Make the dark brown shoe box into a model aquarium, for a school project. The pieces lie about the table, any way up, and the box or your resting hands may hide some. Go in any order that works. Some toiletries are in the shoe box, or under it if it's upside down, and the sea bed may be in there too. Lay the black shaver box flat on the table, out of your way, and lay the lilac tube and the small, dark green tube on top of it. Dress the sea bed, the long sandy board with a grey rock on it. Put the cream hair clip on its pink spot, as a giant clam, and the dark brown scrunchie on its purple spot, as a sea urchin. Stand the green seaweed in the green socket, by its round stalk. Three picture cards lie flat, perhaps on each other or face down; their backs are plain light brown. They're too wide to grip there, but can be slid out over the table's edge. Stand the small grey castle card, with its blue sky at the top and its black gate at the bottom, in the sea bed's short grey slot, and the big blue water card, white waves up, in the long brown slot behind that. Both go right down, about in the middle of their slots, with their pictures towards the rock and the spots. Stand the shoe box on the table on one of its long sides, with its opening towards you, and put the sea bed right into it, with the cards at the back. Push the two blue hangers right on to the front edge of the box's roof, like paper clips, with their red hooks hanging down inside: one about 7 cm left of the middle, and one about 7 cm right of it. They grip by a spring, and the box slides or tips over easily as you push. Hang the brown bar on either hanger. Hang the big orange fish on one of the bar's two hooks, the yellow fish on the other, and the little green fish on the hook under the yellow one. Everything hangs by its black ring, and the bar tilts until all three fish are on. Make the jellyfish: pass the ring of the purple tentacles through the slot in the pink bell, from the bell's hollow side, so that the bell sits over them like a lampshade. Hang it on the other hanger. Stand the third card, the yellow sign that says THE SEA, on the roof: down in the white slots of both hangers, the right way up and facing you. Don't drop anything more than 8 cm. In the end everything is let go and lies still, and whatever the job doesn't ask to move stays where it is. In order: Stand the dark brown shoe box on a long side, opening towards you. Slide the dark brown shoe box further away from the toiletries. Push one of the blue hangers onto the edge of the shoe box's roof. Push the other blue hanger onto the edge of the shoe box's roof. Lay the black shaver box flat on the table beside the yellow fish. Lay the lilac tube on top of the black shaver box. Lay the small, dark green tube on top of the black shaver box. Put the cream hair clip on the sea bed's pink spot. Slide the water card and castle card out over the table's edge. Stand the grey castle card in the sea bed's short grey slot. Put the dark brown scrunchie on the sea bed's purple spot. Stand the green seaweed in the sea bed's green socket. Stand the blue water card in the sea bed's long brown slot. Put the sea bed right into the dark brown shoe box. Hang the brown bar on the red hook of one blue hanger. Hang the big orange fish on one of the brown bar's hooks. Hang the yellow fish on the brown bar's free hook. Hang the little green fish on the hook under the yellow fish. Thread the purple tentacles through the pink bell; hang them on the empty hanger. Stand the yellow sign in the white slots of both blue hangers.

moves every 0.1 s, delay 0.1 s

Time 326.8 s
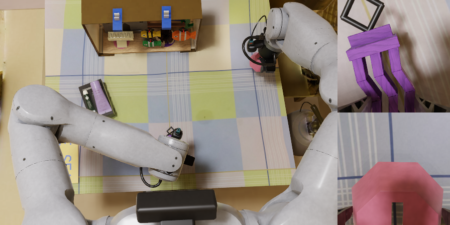C577 R572766352498600500501500600065e585653292 L498770277501599516595504469030e427678288

R487491499 L501497512507502500490
R486491498501501501490 L501497512507502499490
R486491498 L500497512507502499490
R491494499 L499498507504501500490e506490505
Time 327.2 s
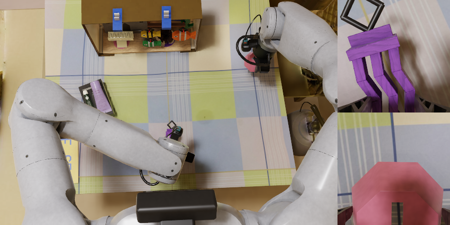C577 R567763350498600500503500600065e585650292 L499769282502597526594507467030e430674290

R491494500500501502490 L499499507504501500490e509489506
R489493499 L501497511506502500490
R487492498500501501490 L501497511507502500490
R486491497501501501490 L501497511507501499490
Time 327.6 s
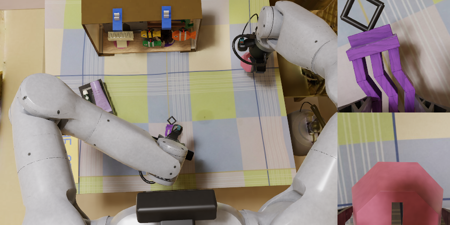C577 R563760349496600500505500600065e586648292 L498768286503594533594509466030e432671292

R486491498501502501490 L500498510506501499490
R486491498 L500497511506502500490e510489505
R491494499 L500498507504501500490e511489505
R491494499500500501490 L501498507505501500490
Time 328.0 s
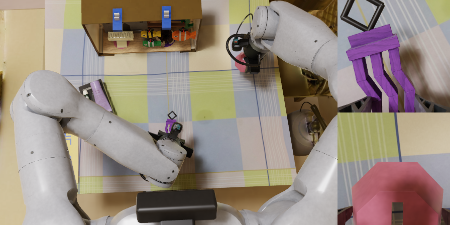C577 R559757348496600501507500600065e586646291 L498767290504591541593511465030e434669293

R489493499500501501490 L501498508506501500490
R486492498501501502490 L501498510506502500490
R485492498 L501498511506502499490
R487491497500501501490 L500497512507501499490e512491504
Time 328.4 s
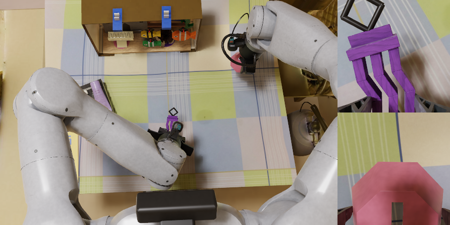C577 R554755347494600501508499600065e586644291 L499766293506588547592514464030e436667294

R486491498500502501490 L500497511507501500490e515490504
R490494500 L501498507505502500490
R491494499 L500499507505501500490
R488493498500501501490 L500498509506501500490
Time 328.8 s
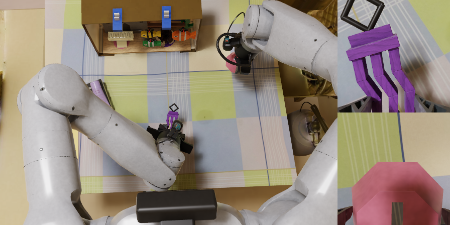C577 R551753346493600501510500599065e586643291 L499765297507584554592516463030e440664295

R485491498 L501498510506501500490e513493503
R485491498 L500498511507501500490e515492503
R485491498501501501490 L501497511507502500490
R485492498 L501497511507502500490
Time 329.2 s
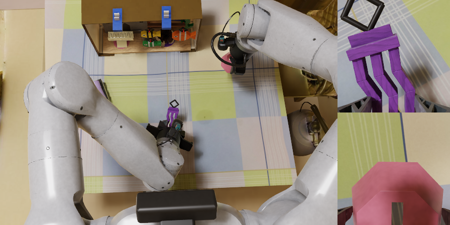C577 R546750345493600501512500599065e586641291 L499764300508579561591519463030e444663296

R491495499 L501498507504501499490
R491494499500501501490 L500499506504501499490e513494501
R487493498 L501498509506501499490e517493502
R485491498 L501497511507502500490
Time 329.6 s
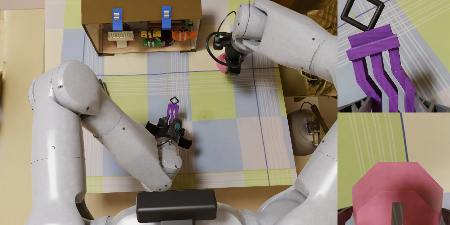C577 R542747344492600501514500599065e586640290 L499763303510574566591521463030e447661296

R485491497501500501490 L501497511507502500490
R485491498501501501490 L500498510507501500490
R486492497 L501498510507501499490e519496500
R491495499 L501499505504501500490e518494500
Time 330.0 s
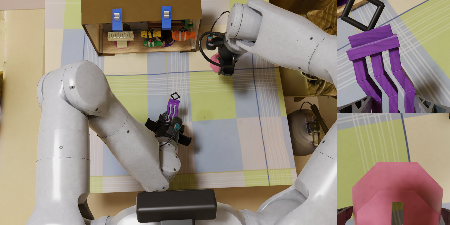C577 R537744342491600502515499599065e585639290 L500762307512567573590524463030e452661297

R490494498500500501490 L501498505503502501490
R488493498500501501490 L501498505504501499490
R485491498501501502490 L500498506504500499490
R485491497 L500500505503501500490
